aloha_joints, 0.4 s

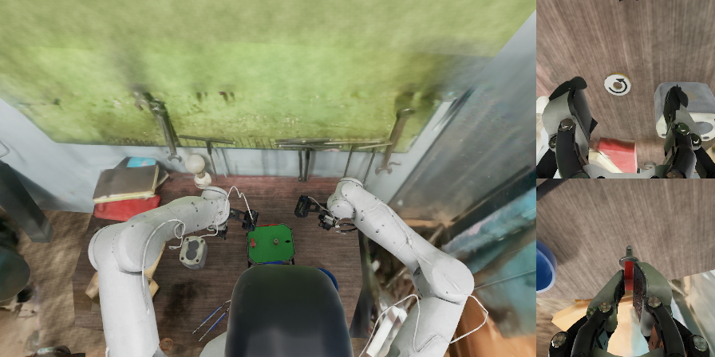R joints 9 -49 -9 -82 -7 -28 74, 490 -202 153, 7 11 -99, 95 -32 3, 8. L joints -33 -76 60 -83 14 -33 -20, 481 154 119, 11 -7 -99, -98 17 -12, 73. Camera 78 20 1211, 49 -1 -87, 1 -100 2
[-0.580, -1.333, 1.045, -1.454, 0.247, -0.580, -0.349, 0.61, 0.150, -0.863, -0.164, -1.423, -0.116, -0.495, 1.285, 0.06]

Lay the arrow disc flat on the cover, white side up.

[-0.519, -1.280, 1.044, -1.380, 0.095, -0.545, -0.411, 0.62, 0.239, -1.047, -0.284, -1.448, -0.071, -0.458, 1.364, 0.00]
